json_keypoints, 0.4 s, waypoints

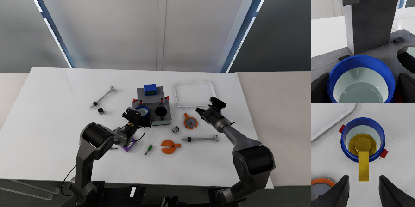R 371 -274 107, 42 -28 -87, -55 -84 0, 36. L 412 92 72, 88 -32 -34, -35 -94 -1, 81. Camera -107 9 960, 55 1 -84, 4 -100 1
{"right": {"points": [320.9, -240.8, 211.3, 386.4, -250.6, 107.3, 355.5, -297.8, 107.5]}, "left": {"points": [306.2, 130.9, 112.5, 394.7, 44.6, 71.5, 430.0, 139.4, 72.8]}}

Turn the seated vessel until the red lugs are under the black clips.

{"right": {"points": [320.8, -240.8, 211.2, 386.2, -250.6, 107.2, 355.4, -297.6, 107.5]}, "left": {"points": [304.4, 104.3, 120.9, 412.3, 43.6, 80.5, 421.6, 144.3, 80.8]}}
